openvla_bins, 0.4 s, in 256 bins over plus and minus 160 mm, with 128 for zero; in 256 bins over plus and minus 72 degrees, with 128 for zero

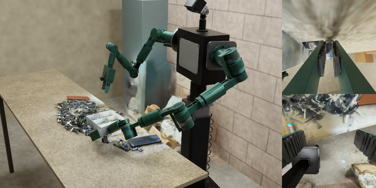R -254 -33 2291, -23 95 21, -34 -28 90, 80. L -254 236 1790, -59 34 73, -71 23 -67, 11. Camera 862, 0 -94 -34

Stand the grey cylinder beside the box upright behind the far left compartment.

128 128 128 128 128 128 255 128 132 129 128 128 128 21
